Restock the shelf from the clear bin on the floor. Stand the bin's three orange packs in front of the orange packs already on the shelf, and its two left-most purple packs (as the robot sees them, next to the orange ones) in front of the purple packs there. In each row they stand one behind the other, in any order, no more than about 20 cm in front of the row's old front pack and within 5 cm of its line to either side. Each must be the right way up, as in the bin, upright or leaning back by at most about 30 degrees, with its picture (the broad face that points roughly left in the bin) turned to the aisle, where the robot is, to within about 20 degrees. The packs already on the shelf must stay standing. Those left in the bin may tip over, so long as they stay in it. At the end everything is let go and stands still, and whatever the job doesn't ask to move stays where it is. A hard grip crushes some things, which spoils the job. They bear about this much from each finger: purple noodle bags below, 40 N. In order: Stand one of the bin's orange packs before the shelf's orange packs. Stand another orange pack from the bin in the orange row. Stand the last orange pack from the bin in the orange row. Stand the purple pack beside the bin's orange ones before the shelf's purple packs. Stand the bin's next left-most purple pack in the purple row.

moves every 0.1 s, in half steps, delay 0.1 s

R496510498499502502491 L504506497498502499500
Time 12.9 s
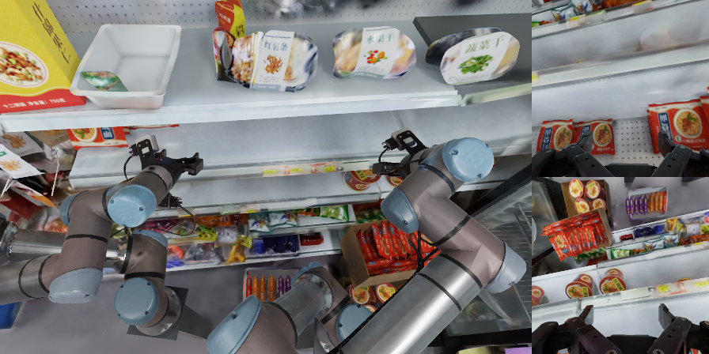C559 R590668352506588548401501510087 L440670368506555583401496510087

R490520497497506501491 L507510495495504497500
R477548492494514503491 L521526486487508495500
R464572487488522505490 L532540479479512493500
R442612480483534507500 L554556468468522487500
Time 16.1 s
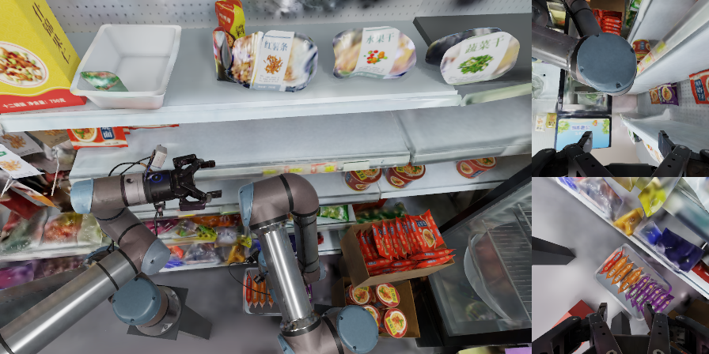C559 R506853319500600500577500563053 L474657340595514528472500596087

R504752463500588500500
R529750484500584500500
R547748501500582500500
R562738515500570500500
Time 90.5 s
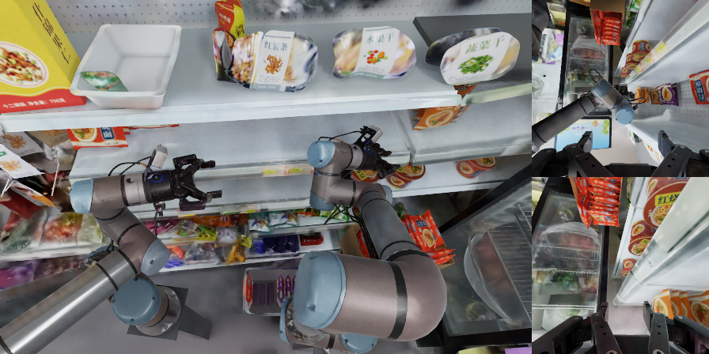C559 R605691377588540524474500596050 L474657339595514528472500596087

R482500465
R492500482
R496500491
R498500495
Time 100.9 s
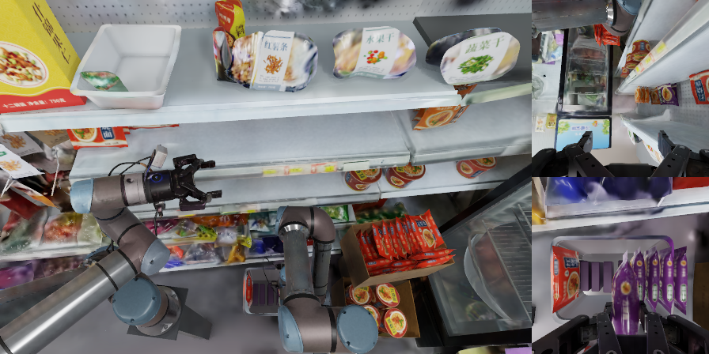C559 R532914321500600499600500501039 L474657339595514528472500596087

R500496504
hold
hold
hold
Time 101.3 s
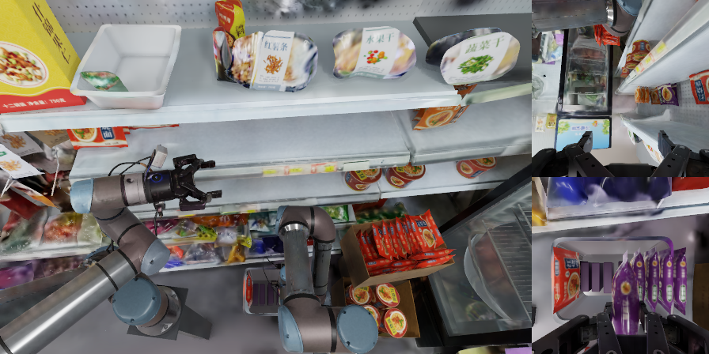C559 R532913322500600500600500501039 L474657339595514528472500596087

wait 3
R498492499
R496480498
R486450497
R478424495500496500490
R445392484500488500490
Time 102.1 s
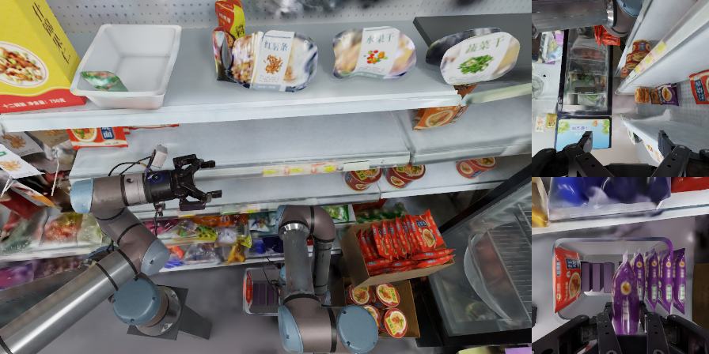C559 R531910321500600500600500501039 L474657339595514528472500596087

R417368473500480500490
R387346464500470500490
R366330457500464500490
R369308465502458501490
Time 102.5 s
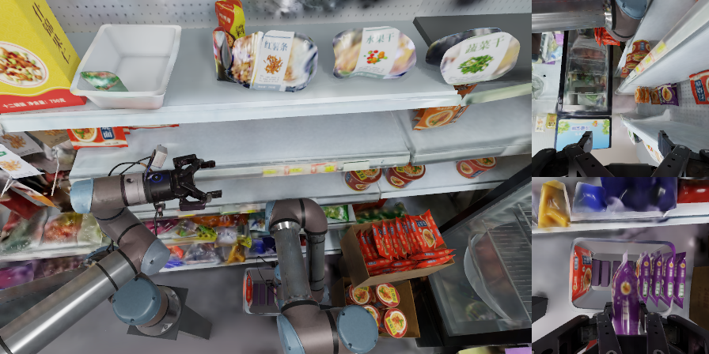C559 R521893319500600500599500510039 L474657339595514528472500596087

R378292473502452501490
R411278497504446502490
R442268519504442502490
R480266541505438503490
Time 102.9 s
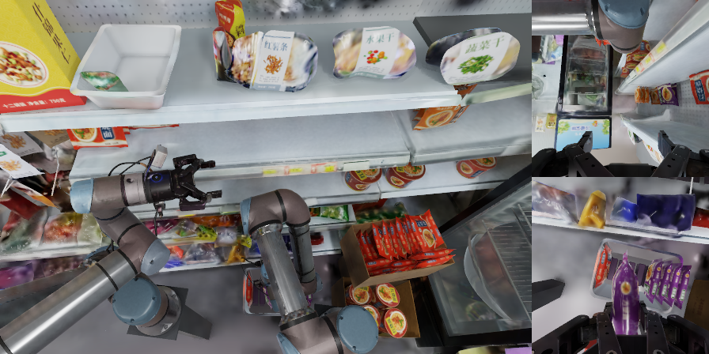C559 R507868318499600501595500530039 L474657339595514528472500596087

R509264559505438503490
R529266573505438503490
R545268581507438504490
R552270585506438506490
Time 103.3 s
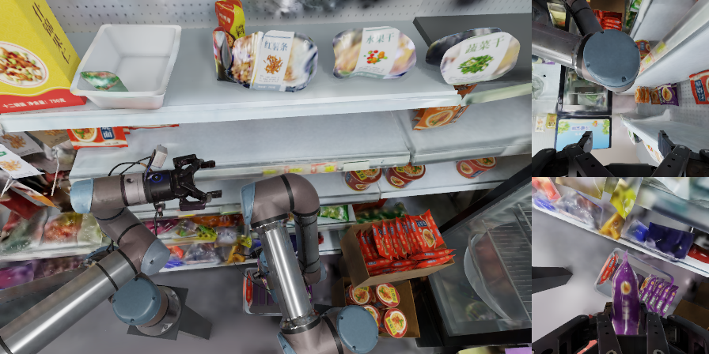C559 R508840326498600503584501554039 L474657339595514528472500596087

R556272585506438506490
R559270580508440511490
R560270574509440514490
R564266562511442522490
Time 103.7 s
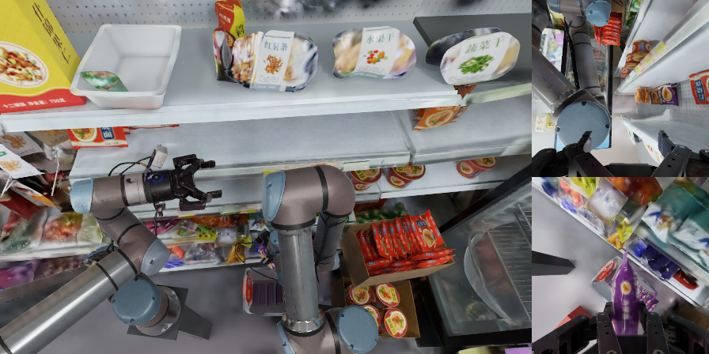C559 R515812337493600504568501573039 L474657339595514528472500596087

R565264551513442527490
R569264537514446537490
R570264526516448543490
R570270517516450547490
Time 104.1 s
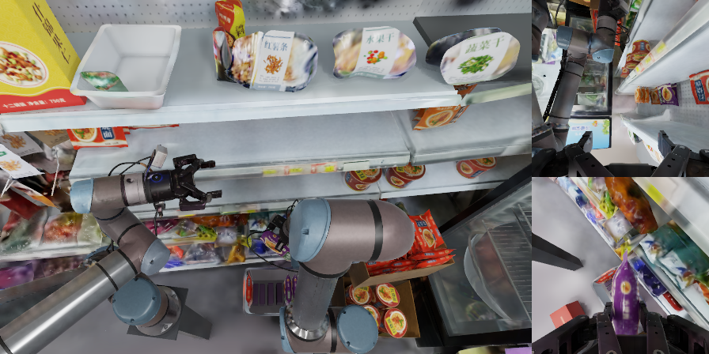C559 R523784343480598506548505587039 L474657339595514528472500596087

R569276510516452550490
R568278509515454551490
R567278507514456553490
R568272505516456554490 L506506501501502498500
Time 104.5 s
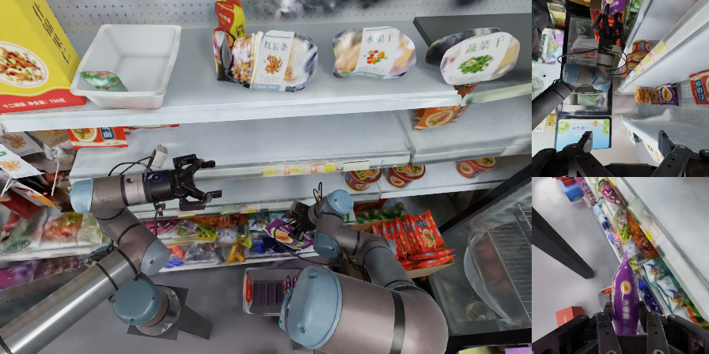C559 R531758345459591505528508596039 L474657339595514528472500596087

R568266505515454556490 L513510500
R568258505517454557490 L533528502501504494500
R568254505516454559490 L550544500500506491500
R563248505514458558490 L574564501502510488500
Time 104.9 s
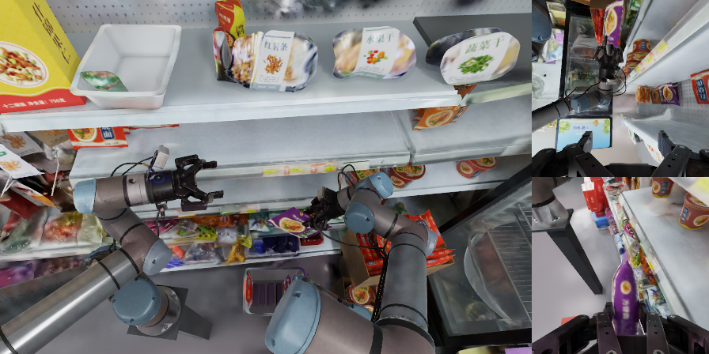C559 R540730346439579499507506600039 L476659340596513527473500596087

R559246505513462559490 L593582500503512486500
R544252503508470557490 L608594502502514483500
R529258502505478553490 L618604500503514481500
R516286500500484546490 L632610501504514480500
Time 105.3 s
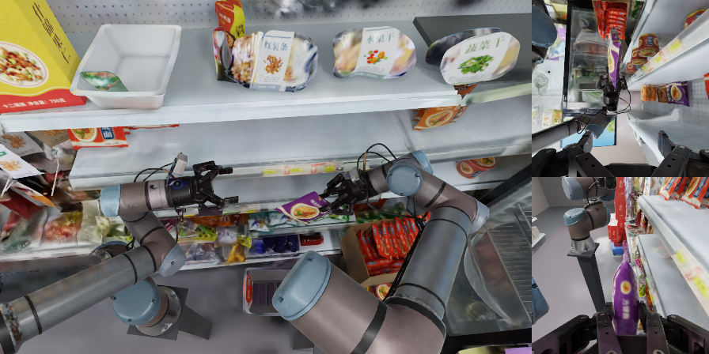C559 R546700347422563492491501600039 L488668340597506522478500598087

R507312499500490538490 L643616500504516480500
R503358499498494529490 L665600505503514481489
R502394501498496521490 L684586509502512483489
R500432500499498515490 L679556513502508488481
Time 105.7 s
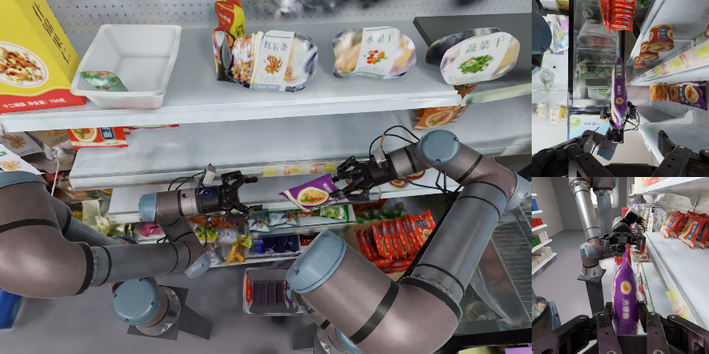C559 R547679346414550488486500599039 L506681341599498516484500599087

R500460500498498508490 L671534515502506492481
R500480500 L637518512500502496488
R500490500 L606508510501502498489
R502496501 L565502506500500500460
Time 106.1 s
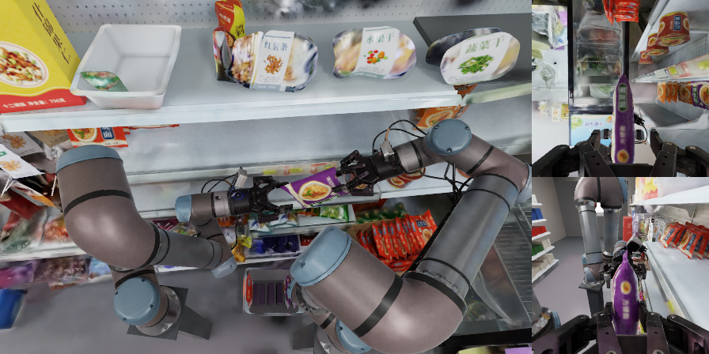C559 R547674346413547488486500599039 L525685343599495514486500599068

R504498500 L535502503500500500460
L515500501500500500460
L506500501500500500460
L503500499500500500460
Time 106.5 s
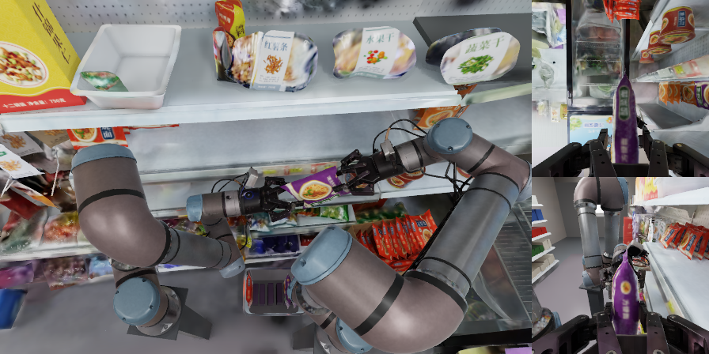C559 R547674347413547487486500599039 L529685343599495514486500599039

L502500501500500500461
L500500500500500500461
L500500500500500500461
R500500500500500500522
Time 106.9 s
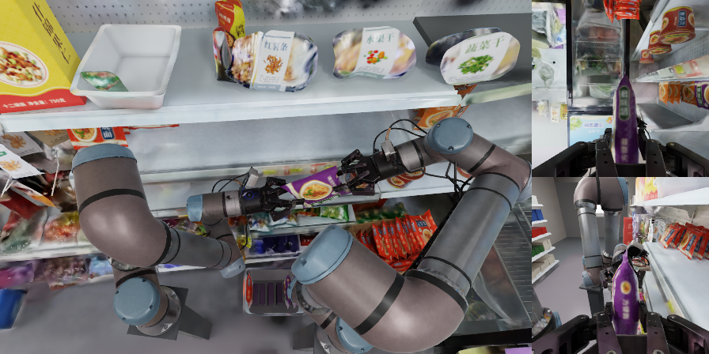C559 R548674347413547487486500599039 L529685343599495514486500599038

R502500501500500500522
R500496500501500494522
R498490499502500488522
R492476498505500471521
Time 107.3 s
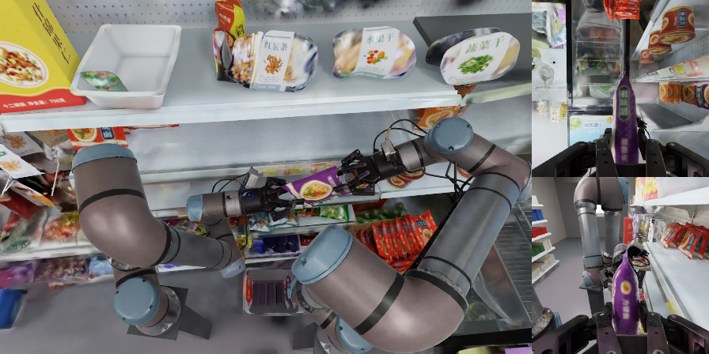C559 R548674347413548487486501599056 L529685343599495514486500599038

R486462497509500455505
R475444496511500429500
R469430495515500408500
R454440493519500390500
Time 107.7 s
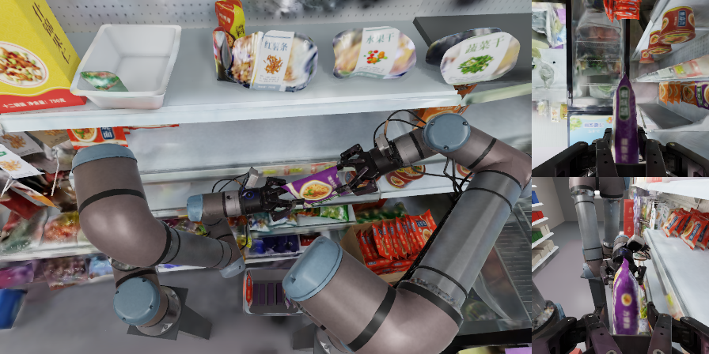C559 R546670346426566488485501599061 L529685343599495514486500599038

R440450493521502377500
R428472491523502374500
R418488492525502375500
R421518494523502394500
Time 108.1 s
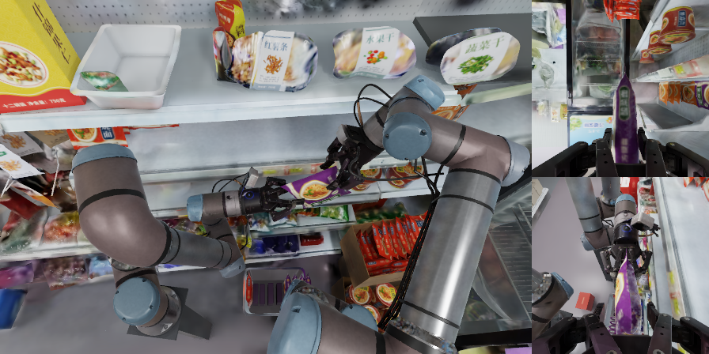C559 R539666344468595492484503599061 L529685343599495514486500599038

R425544496521502416500
R445554497516502445489
R462556498511502467489
R476538498507500483460
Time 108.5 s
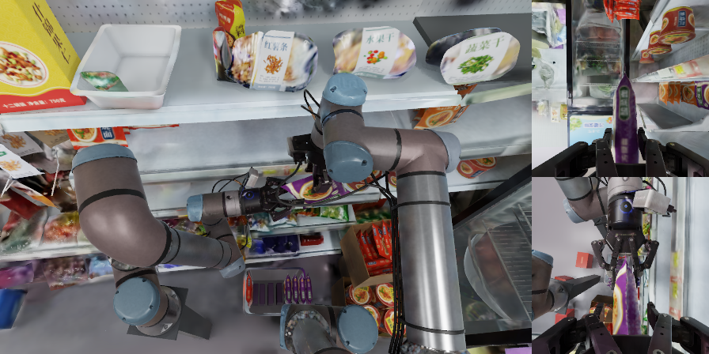C559 R531671344501600499486501599061 L529685343599495514486500599038

R487518500504500493460
R492506498502500496460
R494500499500500500460
R496500498500500500460
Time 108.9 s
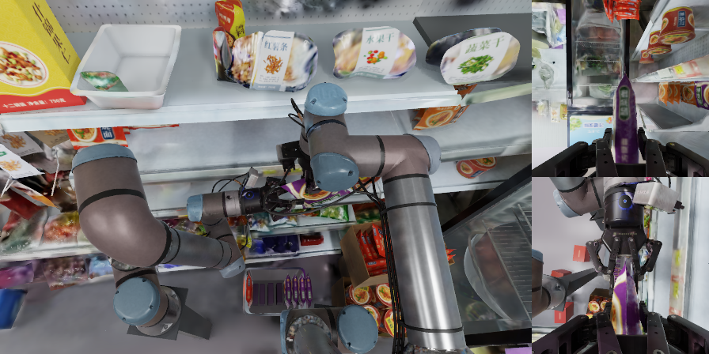C559 R530673344505600501486500599039 L529685344599495514486500599038

R496500498500500500461
R496500498500500500462
R496500498500500500462
R496500500
R496500500
hold
R498500499 L500500500500500500540
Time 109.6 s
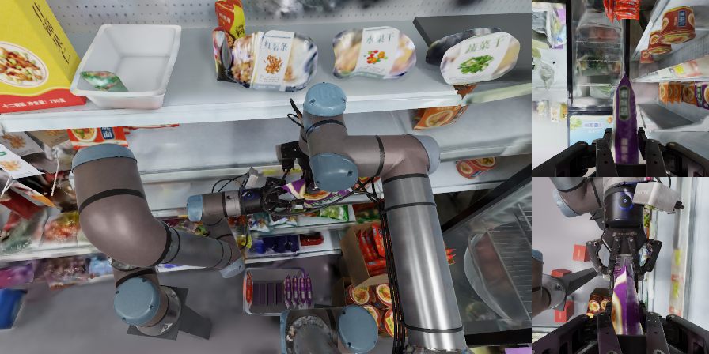C559 R530673344505600501486500599038 L529685343599495514486500599038

L500500500500500500540
R509502500501498498490 L489500499500500500540
R520506502500498496490 L479502498500500500540
R550514509503496486490 L445504493500500500540
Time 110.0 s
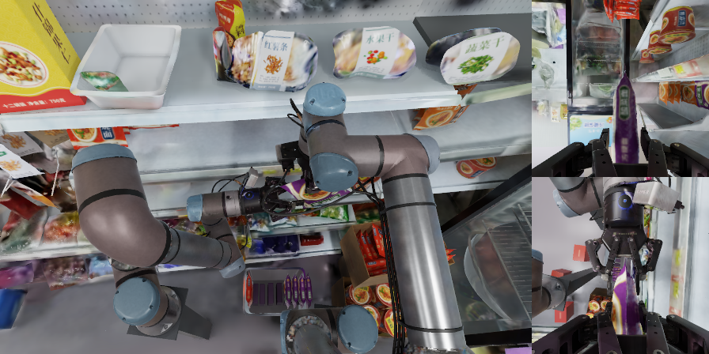C559 R531673344505600500486500599038 L529685343599495514486500599061

R579520513504496475490 L415506488500500500526
R622532523508492459490 L371494482499498502510
R655540529511490447490 L336482480499496506509
R682546542518486425490 L323454482497492510500
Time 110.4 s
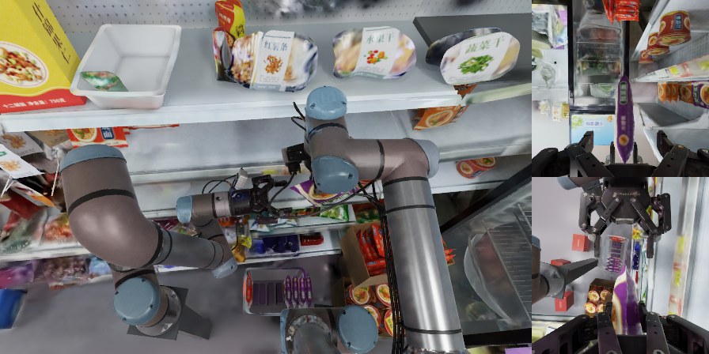C559 R541676346517598503484500599038 L517684342599495514486500599086

R699550553523484408490 L322430484496490516500
R696550563528482394490 L336412488497488519500
R688546568530480386490 L348404491496486520500
R667538570528482393490 L362400491496486520500
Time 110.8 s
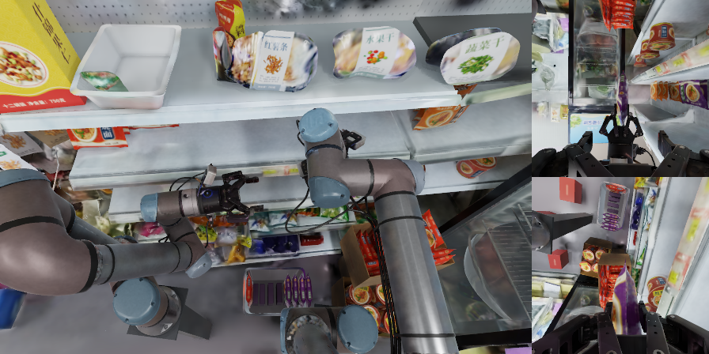C559 R565683353553584514476498597038 L497675341598501519481500598087

R650532567526484401490 L368400492496484520500
R634526577522488417490 L383406494495486518500
R627522585517492430490 L395414493495488518500
R624518615512500448490 L417434494495490513500
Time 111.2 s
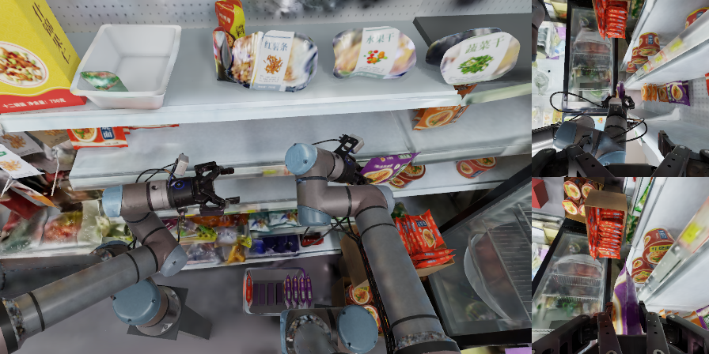C559 R583687364579555527468499595038 L482663340597509524475500597087

R625516643508506464490 L437448495497492510500
R615514669505510478490 L459468496499496506500
R608510692502510488490 L476482498
R585510696501510494490 L488490501
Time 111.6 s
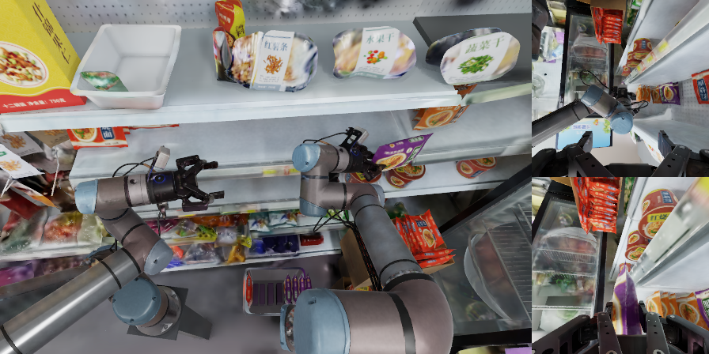C559 R597688381587542527470500596038 L474657339595513527473500596087

R564510696501508498490 L496496500
R540510690
R523510685
R509512682
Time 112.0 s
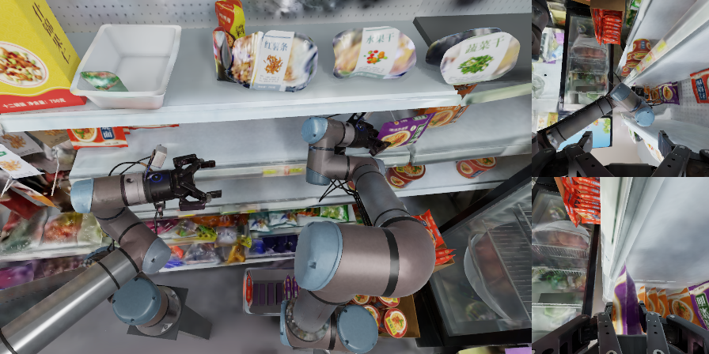C559 R604689405588541524473500596038 L474657339595513527473500596087

R501512680
R495512677
R493512673
R498512656
